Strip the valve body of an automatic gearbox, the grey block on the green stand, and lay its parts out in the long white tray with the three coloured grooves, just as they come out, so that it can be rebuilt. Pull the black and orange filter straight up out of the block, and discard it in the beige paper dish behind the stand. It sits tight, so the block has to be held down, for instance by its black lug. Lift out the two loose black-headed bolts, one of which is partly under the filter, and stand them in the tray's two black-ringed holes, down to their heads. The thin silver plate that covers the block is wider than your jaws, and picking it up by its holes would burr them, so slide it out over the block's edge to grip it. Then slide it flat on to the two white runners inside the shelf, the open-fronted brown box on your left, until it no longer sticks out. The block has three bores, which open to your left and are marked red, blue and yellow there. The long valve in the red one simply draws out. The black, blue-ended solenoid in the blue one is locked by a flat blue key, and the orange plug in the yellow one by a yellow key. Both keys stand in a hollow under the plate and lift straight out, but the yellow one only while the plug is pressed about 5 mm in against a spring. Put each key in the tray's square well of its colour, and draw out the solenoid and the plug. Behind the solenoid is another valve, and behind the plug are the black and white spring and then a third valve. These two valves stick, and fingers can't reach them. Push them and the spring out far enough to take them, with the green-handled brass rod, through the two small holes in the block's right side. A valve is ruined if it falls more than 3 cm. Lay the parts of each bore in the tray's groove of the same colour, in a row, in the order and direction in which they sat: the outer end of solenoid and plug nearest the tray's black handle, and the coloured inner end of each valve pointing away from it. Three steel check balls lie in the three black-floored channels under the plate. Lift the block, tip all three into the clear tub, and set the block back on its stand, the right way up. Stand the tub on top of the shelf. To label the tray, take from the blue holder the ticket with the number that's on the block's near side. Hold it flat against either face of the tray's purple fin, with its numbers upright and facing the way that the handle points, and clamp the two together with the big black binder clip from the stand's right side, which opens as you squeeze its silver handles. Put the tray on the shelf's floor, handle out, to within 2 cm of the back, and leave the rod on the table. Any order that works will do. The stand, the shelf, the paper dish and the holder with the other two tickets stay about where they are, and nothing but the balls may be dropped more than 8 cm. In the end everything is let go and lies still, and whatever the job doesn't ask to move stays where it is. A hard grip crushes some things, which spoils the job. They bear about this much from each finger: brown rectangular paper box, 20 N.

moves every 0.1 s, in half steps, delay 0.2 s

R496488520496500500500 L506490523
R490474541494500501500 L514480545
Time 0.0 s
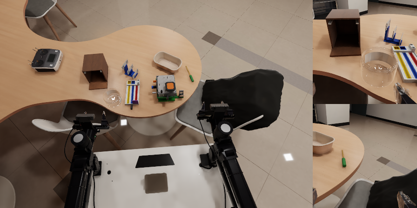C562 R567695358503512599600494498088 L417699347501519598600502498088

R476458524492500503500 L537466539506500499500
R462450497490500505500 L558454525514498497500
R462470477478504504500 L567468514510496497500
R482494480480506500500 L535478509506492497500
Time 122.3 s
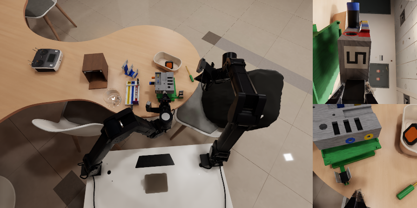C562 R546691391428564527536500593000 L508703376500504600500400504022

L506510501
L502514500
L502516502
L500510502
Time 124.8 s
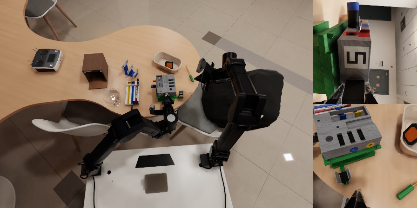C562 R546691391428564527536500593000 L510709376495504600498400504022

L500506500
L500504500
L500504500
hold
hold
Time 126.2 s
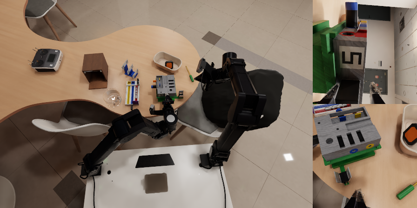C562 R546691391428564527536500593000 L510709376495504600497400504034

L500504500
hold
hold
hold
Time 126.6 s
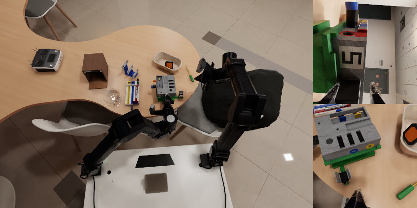C562 R546691391428564527536500593000 L510710376496504600498400504034

L500502480
L502502458
L503486442
L499470442
L477436468498500506500
L459416490495506516500
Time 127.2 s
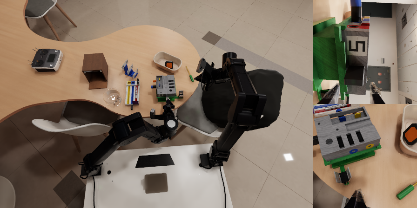C562 R546691391428564527536500593000 L510707366498505600500400505034

L441440507490512525500
L433482510487518535500
L429510510484520543500
L431506508486520541500
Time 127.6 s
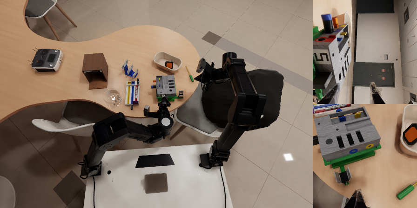C562 R546691391428564527536500593000 L500698367503510599513401509034

L431502506487520539500
L429504506487520539500
L427506508487522539500
L429508508486522541500
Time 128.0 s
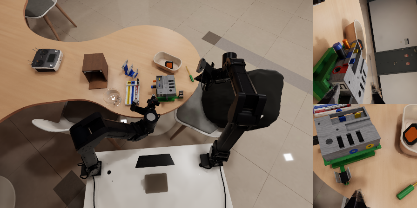C562 R546691391428564527536500593000 L486698368512520597537408514034

L429508506486522541500
L429508504485522541500
L427508504485522541500
L427510504485522541500
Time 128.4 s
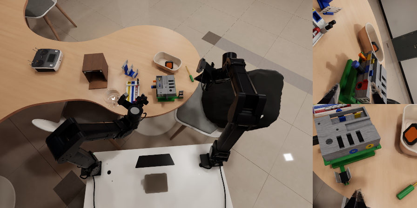C562 R546691391428564527536500593000 L472698370518531593559421515034

L427514504484522543500
L429514504484522543500
L427514504485522541500
L429512504485522539500
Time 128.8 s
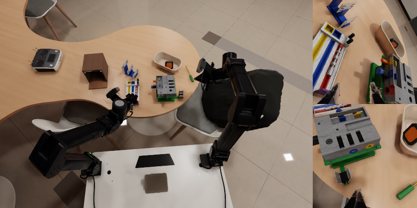C562 R546691391428564527536500593000 L456699372520546586580441513034

L427512506485524539500
L427514506485524541500
L427516504486524541500
L427518504486524541500
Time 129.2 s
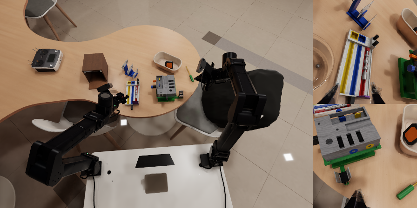C562 R546691391428564527536500593000 L441701373519559579592462506034

L433516504487522537494
L444516503487520531494
L456514502490516525500
L476508502495510516500
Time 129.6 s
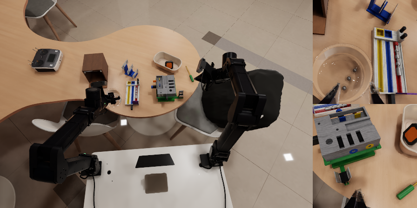C562 R546691391428564527536500593000 L429704374514568572598483497029

L480504502495508512500
L478504502495508512500
L476504502495506512500
L480504502495506510500
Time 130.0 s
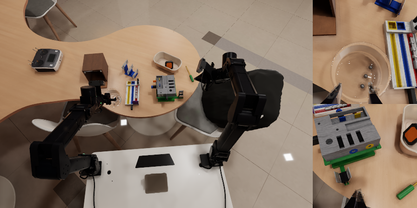C562 R546691391428564527536500593000 L424705375512571570599490493029

L484502503497504508500
L490502501498504506500
L492502501498504506500
L488502503498504506500
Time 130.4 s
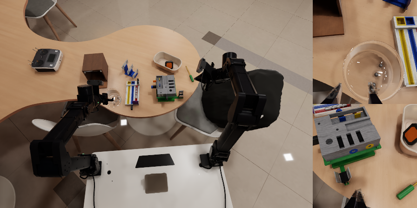C562 R546691391428564527536500593000 L421706375511573568599495489029

L484504503497502508500
L490502501498502506500
L494500501
L496500502
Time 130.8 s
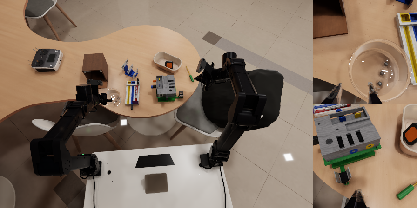C562 R546691391428564527536500593000 L419706375510574567599499487029

hold
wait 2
L495508516
L493516532
L493520540
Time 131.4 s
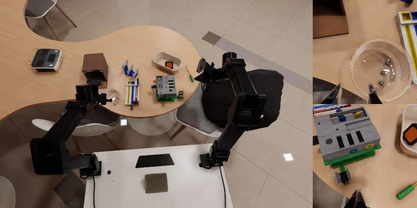C562 R546691391428564527536500593000 L419708377509575566599499487029

L495516538
L497512530
L500512520
L501510514
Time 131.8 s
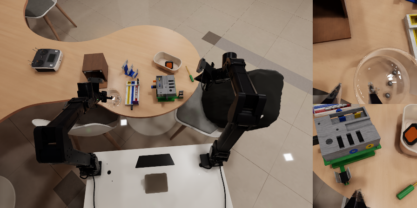C562 R546691391428564527536500593000 L418711382509575565599499488029

L501512512
L501510508
L501510506
L502512504
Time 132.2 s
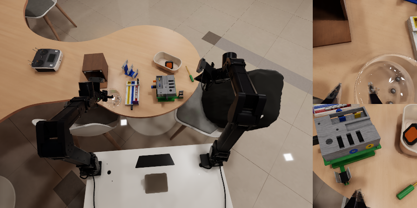C562 R546691391428564527536500593000 L418714384509575566599499488029

L502516504
L502510502
L502504500
hold
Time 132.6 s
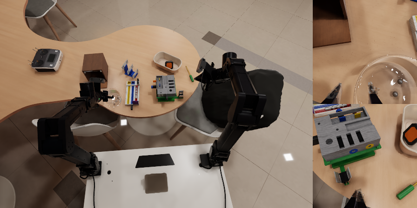C562 R546691391428564527536500593000 L418716385509575566599499488029

hold
hold
L502502500500500498472
L502500500500500498472
L502500500500500498486
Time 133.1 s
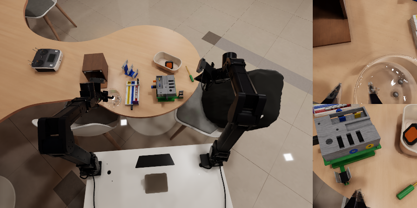C562 R546691391428564527536500593000 L418716385509574566599499488009

hold
hold
hold
hold
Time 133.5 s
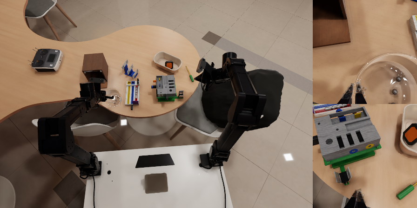C562 R546691391428564527536500593000 L418716385509574566599499487003

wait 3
L500478500
L500454500
L494428501
L490416503502498500499
L478412504500494502499
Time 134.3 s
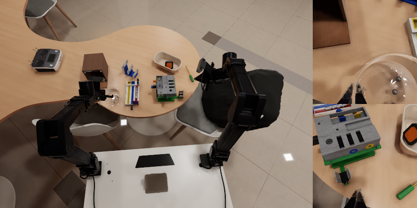C562 R546691391428564527536500593000 L418709385510574566599498487003

L469410505498492502499
L459408507498490502499
L457408506498488502499
L456412516498488500499
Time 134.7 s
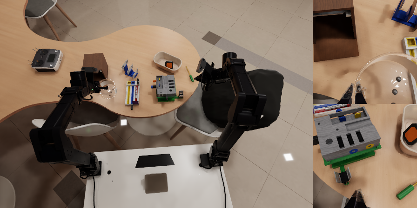C562 R546691391428564527536500593000 L413692387506574567600499492003

L453420528498488500499
L454448542496490500499
L460468551496490500499
L468482545498492500499
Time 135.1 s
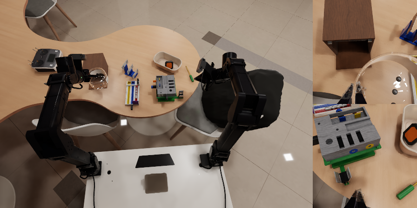C562 R546691391428564527536500593000 L404676394501573568600499499003

L470490550498492500499
L467496559500492502499
L469502556500492502499
L469504556500492502499
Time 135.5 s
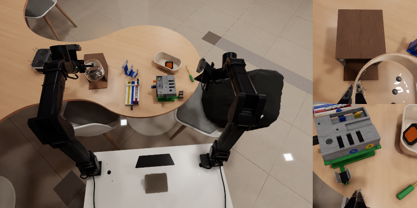C562 R546691391428564527536500593000 L398674405499574567600498503003

L467500561500492502499
L469502556500492502499
L474506546500492502499
L479502538500494502499
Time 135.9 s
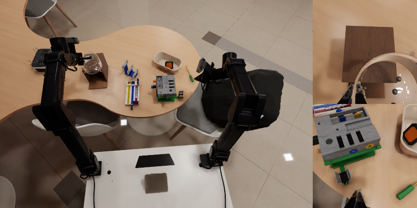C562 R546691391428564527536500593000 L393676417497574567600498507003

L479500532
L482500525
L484498519500496502499
L491496511
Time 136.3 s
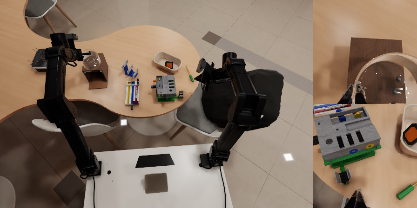C562 R546691391428564527536500593000 L390678424495574567600498509003

L491496509
L491496509
L489496511500496502499
L489498511
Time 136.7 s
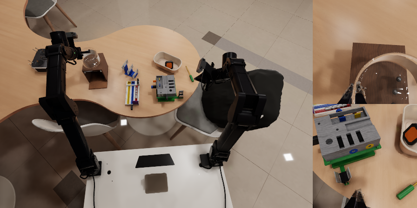C562 R546691391428564527536500593000 L389678426495574567600498510003

L489498511
L491496507
L494496501
L494494498
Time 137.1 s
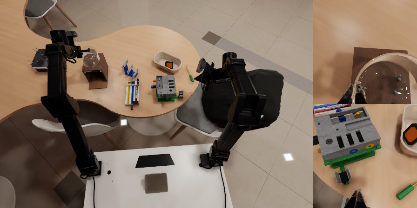C562 R546691391428564527536500593000 L388679429495574567599498510003

L494494498
L494494498
L496494498
L496494498
L498494498
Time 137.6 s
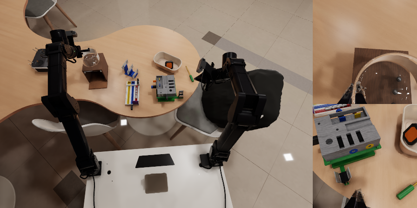C562 R546691391428564527536500593000 L388679429494575566599498511003

L498494498
L500494500
L500494500
hold
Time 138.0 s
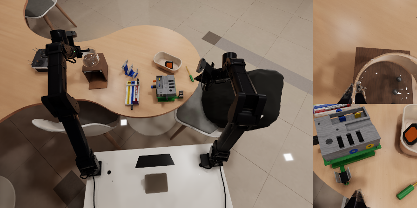C562 R546691391428564527536500593000 L387679429494575566599499511003

hold
hold
L500508500
L500516500
L500516504
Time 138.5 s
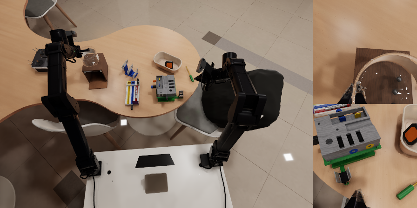C562 R546691391428564527536500593000 L387679428494575566599499511003

L500514504
L500512504
L500510504
L500510504
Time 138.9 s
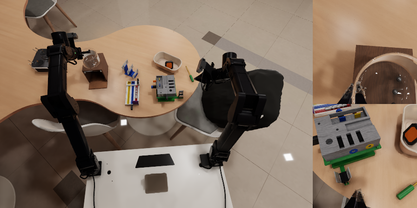C562 R546691391428564527536500593000 L387682428494575566599499511003

L500510502
L500506502
hold
hold
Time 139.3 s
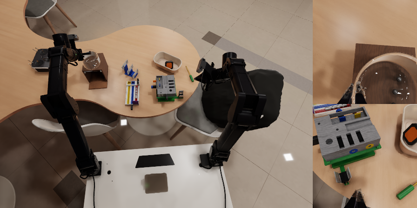C562 R546691391428564527536500593000 L387684428494575566599499511003

hold
L500500502502498500521
L500500502500498500521
L500500502500500500514
hold
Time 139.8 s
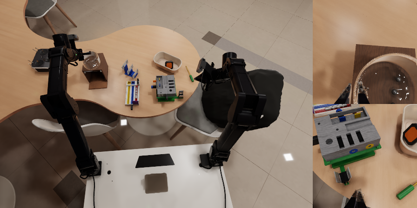C562 R546691391428564527536500593000 L387683429493574567599499512021

L502508498
L502508498
L502504500
hold
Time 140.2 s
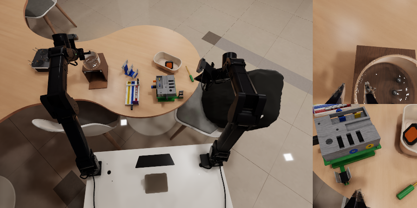C562 R546691391428564527536500593000 L387684429493574567599499512022

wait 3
R488502501500508500514 L501482494
R476506500498518500505 L501466488
R462508503498530498500 L510452475500504500500
R451508508498538498500 L515444463498510500500
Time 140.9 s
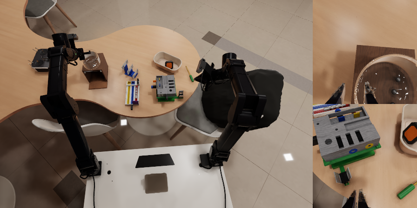C562 R545692390429564530540501592006 L387681428493574567599499512022

R451508512498542498505 L530442452500522500500
R455508514498544498506 L539450445500532500500
R469504513500534500506 L534470455500530500500
R469504513500534500505 L534476453500532500500
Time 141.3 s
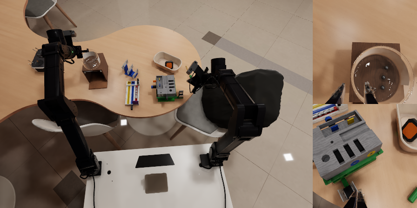C562 R533695390440567543560502580002 L393670420502573568600498499022

R465506513500536500500 L539472447500534500500
R469504511500532498500 L536472453500530500500
R467504511500536500500 L540474451500532500500
R461506511500540500500 L545484444500538500500
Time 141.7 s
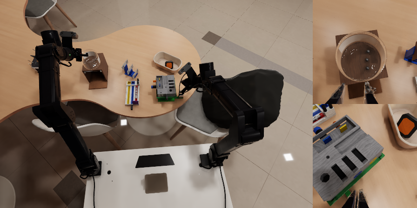C562 R527697390448568551572503570003 L398665412513573567598499483022

R469502509502532500500 L534490453500530498500
R471502512502534500505 L536496451500532498495
R463508511500540498505 L543510443500538500495
R469508507500532500500 L536510455500530500500
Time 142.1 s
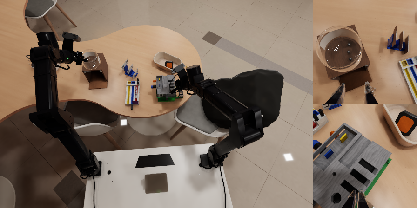C562 R521698391459569559584502555005 L404662404526572564593498464021

R471502510502532500500 L536514457502530498500
R469500513502536500500 L540528451502534498500
R469502509502532500500 L536526455502530498500
R473504508502532500500 L533530461504530500494
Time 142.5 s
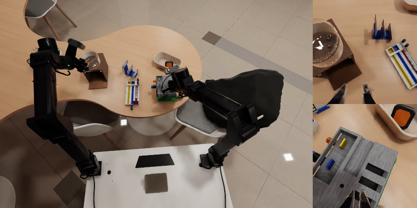C562 R513701391472571564592502539007 L411666394538573557585498447018

R475504510502534498500 L536540459504532498494
R469504507500534498500 L538548455502532498500
R475504506500530500500 L538548455502532498500
R482502504502528498500 L538550457504532498500
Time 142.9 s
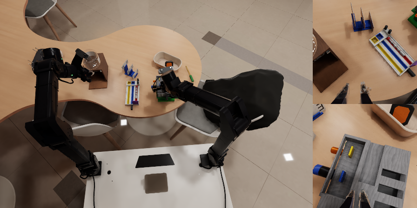C562 R505703391484572567598502521007 L417675385548573549573498431013

R486502505502526498500 L538550459504530496500
R492500505502518498500 L529534470502522496500
R498498506502514498500 L526526476504520498494
R499496506504512498500 L524526476504518498494
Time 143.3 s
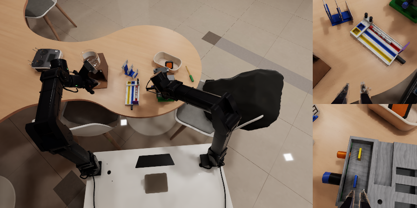C562 R501704391491573568599502511007 L422683379555572542563498422013

R498496504504512498500 L524526474502518496500
R500496504504510498500 L520520478500516496500
R501496506504510498500 L520516482500514496500
R501494506504508498500 L515510487500508496500
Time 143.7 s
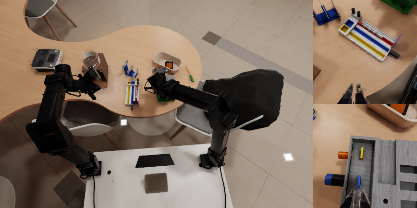C562 R500704391495573568600502506007 L425689375558572538554500416003

R503494506504506498500 L513508487500508496496
R505494506504504498500 L513506489500508496500
R505494506504504498500 L515510487501508494500
R505494506504504498500 L515512485499508494500
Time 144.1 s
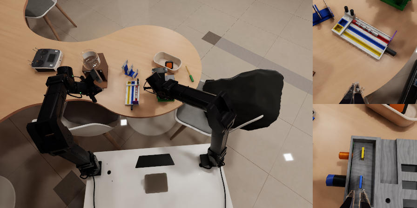C562 R499704391495574568600502505007 L426690374559572536551500414000

R504496504 L515510485498508496500
R502498502 L513504489500506496500
L509502491500504496500
L506500495
